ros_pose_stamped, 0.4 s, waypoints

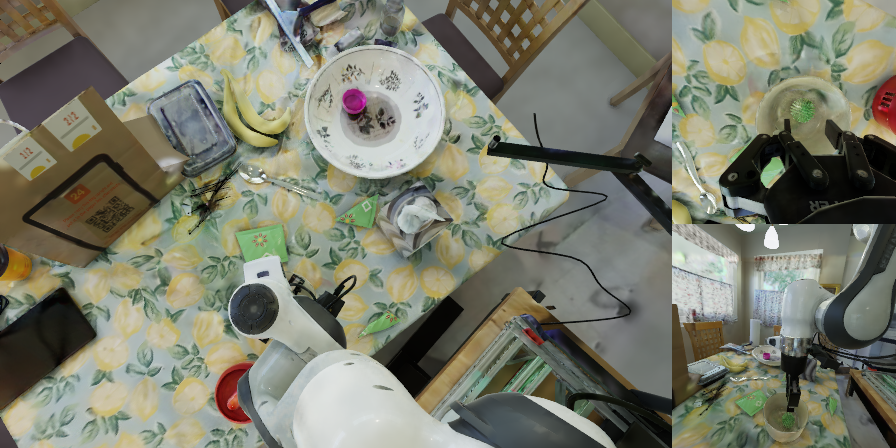R 446 65 98, -1 -2 -100, -20 98 -2, 51. Camera 364 -5 1060, 13 -14 -98, -73 -68 0
pose: {position: {x: 0.4460, y: 0.0645, z: 0.0985}, orientation: {x: 0.100, y: -0.995, z: 0.010, w: 0.005}}
gripper: {position: 0.0508}

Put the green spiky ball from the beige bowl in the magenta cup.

pose: {position: {x: 0.4435, y: 0.0656, z: 0.0259}, orientation: {x: 0.104, y: -0.995, z: 0.002, w: 0.002}}
gripper: {position: 0.0504}
